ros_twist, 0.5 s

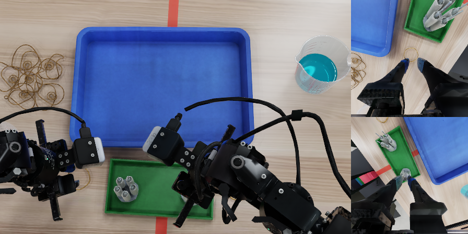R 220 -48 112, 14 27 -95, 90 -43 1, 13. L 222 152 39, 8 -26 -96, -95 -31 1, 19. Camera 53 -39 900, 32 2 -95, 7 -100 0

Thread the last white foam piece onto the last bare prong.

right_twist: {linear: {x: -0.001, y: 0.000, z: -0.028}, angular: {x: 0.00, y: 0.00, z: 0.00}}
right_gripper: {position: 0.008}
left_twist: {linear: {x: 0.000, y: 0.000, z: 0.000}, angular: {x: 0.00, y: 0.00, z: 0.00}}
left_gripper: {position: 0.020}
